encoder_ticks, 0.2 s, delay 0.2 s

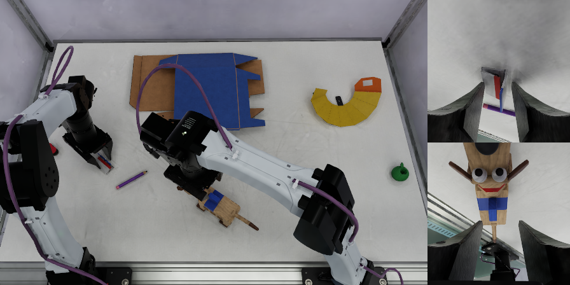R joints 58 122 115 -81 3 3, 205 17 136, 6 1 -100, 83 -56 5, 48. L joints 5 118 81 -60 -6 -45, 320 326 16, -13 10 -99, 75 -64 -16, 35. Camera -25 -3 869, 42 1 -91, 0 -100 -1
2712,3433,3358,1124,2083,2078,48,2101,3391,2967,1371,1979,1534,35

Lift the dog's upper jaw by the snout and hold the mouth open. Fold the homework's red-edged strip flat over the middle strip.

2712,3514,3595,1063,2057,2089,48,2070,3476,3083,1238,1901,1470,36
